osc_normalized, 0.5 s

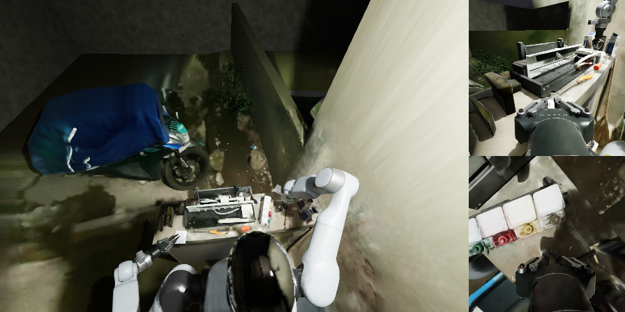R 438 -293 15, 1 0 -100, 79 -61 1, 12. L 282 358 46, 67 -66 -34, -70 -71 1, 14. Camera -46 65 1226, 62 -4 -79, -3 -100 3

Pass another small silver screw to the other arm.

[0.010, 0.015, -0.028, -0.003, 0.002, -0.019, 0.92, 0.000, 0.000, 0.000, 0.000, 0.000, 0.000, 0.71]
